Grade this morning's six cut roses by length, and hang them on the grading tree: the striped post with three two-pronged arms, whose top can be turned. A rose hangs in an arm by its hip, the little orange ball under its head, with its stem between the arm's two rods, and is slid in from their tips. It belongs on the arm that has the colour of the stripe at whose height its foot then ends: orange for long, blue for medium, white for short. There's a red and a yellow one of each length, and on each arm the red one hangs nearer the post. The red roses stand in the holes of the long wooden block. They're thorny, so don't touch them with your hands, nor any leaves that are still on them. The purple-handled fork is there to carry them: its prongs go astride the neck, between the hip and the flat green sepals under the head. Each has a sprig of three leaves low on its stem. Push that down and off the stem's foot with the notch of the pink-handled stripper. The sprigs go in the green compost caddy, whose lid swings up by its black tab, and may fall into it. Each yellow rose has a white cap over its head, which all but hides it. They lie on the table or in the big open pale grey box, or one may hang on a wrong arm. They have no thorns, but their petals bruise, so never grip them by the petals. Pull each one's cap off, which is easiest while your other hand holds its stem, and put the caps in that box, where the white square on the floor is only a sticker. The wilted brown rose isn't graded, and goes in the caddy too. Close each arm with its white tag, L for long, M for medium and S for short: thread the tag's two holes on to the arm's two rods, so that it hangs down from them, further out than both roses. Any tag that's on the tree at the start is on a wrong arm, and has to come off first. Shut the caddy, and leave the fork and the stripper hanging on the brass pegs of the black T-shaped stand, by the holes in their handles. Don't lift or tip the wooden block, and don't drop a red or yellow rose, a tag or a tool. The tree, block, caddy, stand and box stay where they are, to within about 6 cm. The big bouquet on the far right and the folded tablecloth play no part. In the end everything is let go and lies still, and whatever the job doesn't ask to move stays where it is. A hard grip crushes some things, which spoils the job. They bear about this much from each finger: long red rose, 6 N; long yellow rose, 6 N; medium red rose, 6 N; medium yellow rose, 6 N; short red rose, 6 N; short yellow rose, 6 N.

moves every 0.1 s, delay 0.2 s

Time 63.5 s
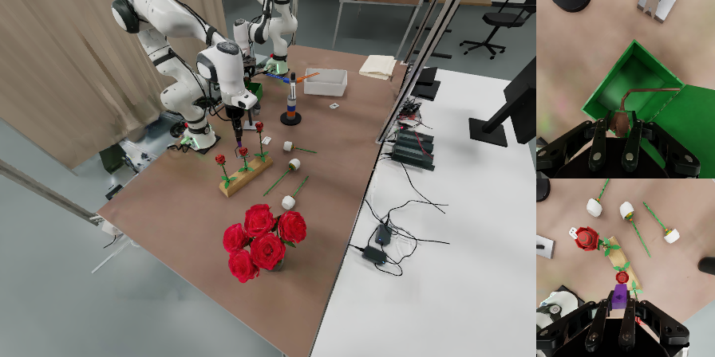C553 R458648421493600497527499404030e374550499 L452685614500600500408500460043e510553696

R500481501 L499539502
R500478501 L500538503
R499476501 L501537503
R499475501 L501536503
R499472501 L502533503
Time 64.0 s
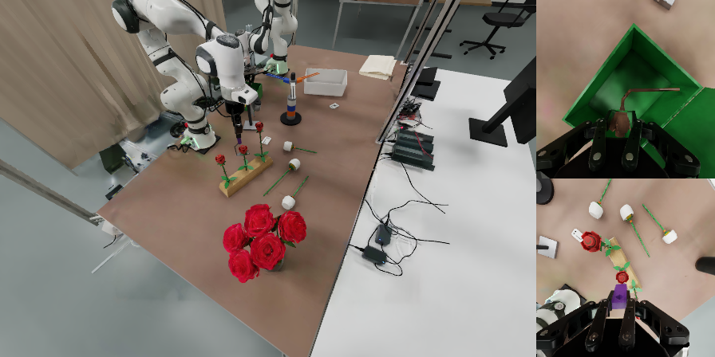C553 R459643421492600497527499404030e374550499 L451698614500600500408500460043e512558684

R499470502 L501530503
R499474501 L501523502
R499479501 L501518501
R499487501 L501513500
R499494501 L501511499
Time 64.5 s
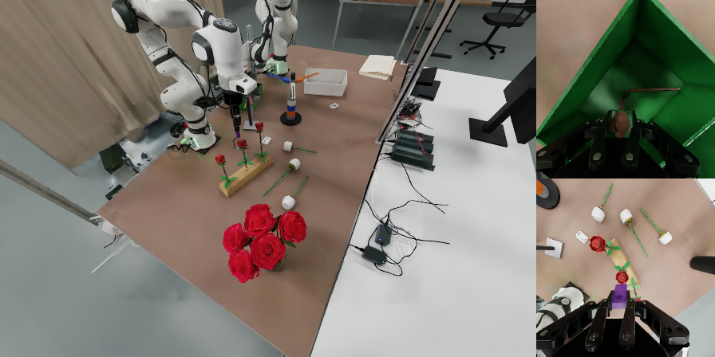C553 R459633421493600497527499404030e373551500 L451710615499600501408500460043e511563675

R499498501 L500509498
R498499501 L500508498
R498499501 L500505498
R499499501 L500503498
R499499501 L501502499500500499514
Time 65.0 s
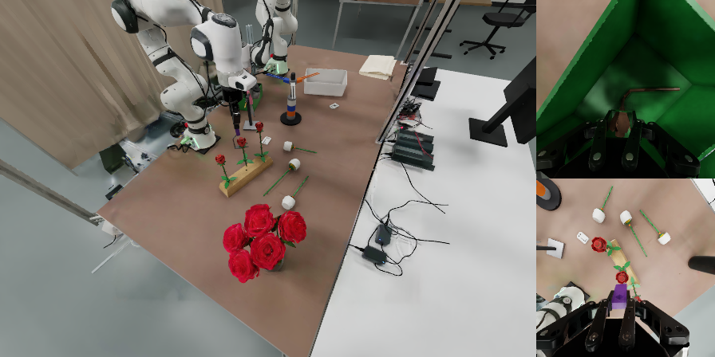C553 R459631421493600497527499404030e373551501 L451714615499600500408500460043e511565673

L501502500500500499514
L502502500500500499514
L502502500500500499508
L502501499
L502500499
